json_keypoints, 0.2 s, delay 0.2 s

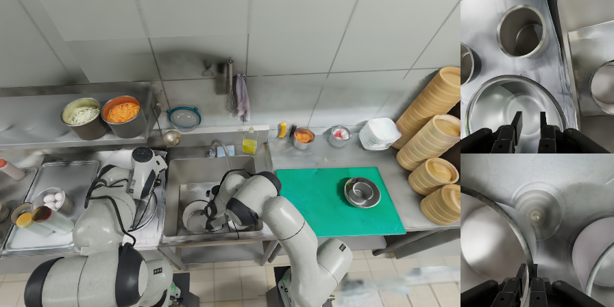R 404 65 128, 0 9 -100, 0 -100 -9, 10. L 433 366 519, 15 25 -96, -15 -95 -27, 25. Camera -100 -7 1540, 56 -3 -83, -6 -100 -1
{"right": {"points": [403.4, 54.3, 247.2, 403.5, 80.1, 129.1, 403.6, 50.3, 126.4]}, "left": {"points": [414.3, 336.0, 633.7, 429.3, 344.9, 512.9, 435.8, 387.6, 525.2]}}

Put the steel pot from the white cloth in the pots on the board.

{"right": {"points": [403.8, 54.2, 247.2, 403.9, 75.0, 128.6, 404.0, 55.1, 126.8]}, "left": {"points": [453.0, 376.5, 602.7, 470.9, 359.1, 482.6, 504.6, 395.8, 493.1]}}
